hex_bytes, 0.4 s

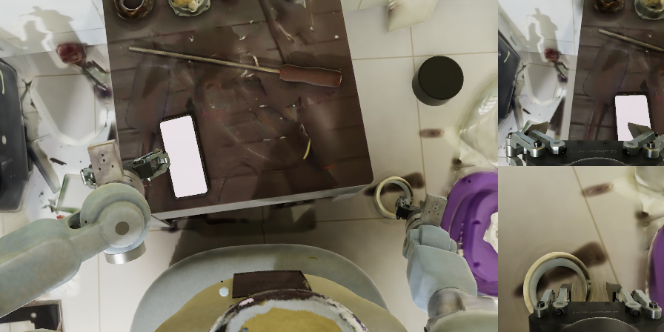R 388 1642 167, 11 90 42, 97 0 -25, 43. L -215 1211 202, -10 89 44, 98 0 22, 103. Camera 1674, 0 99 15, 100 0 0

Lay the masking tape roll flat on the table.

8067F58208027FE804FFF800800800800800800000
